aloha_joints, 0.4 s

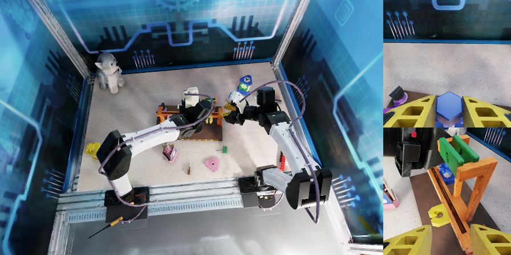R joints 5 61 47 -28 -47 -34, 273 -158 232, 44 78 -44, 88 -48 2, 31. L joints -59 101 77 -16 -54 -34, 349 -16 229, 93 3 -37, 3 -100 0, 20. Camera -185 9 982, 46 -2 -89, -9 -100 -2
[-1.033, 1.768, 1.351, -0.271, -0.950, -0.593, 0.21, 0.080, 1.060, 0.826, -0.487, -0.828, -0.589, 0.33]

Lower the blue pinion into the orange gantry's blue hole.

[-1.033, 1.777, 1.325, -0.246, -0.947, -0.600, 0.00, 0.080, 1.060, 0.826, -0.487, -0.828, -0.589, 0.34]
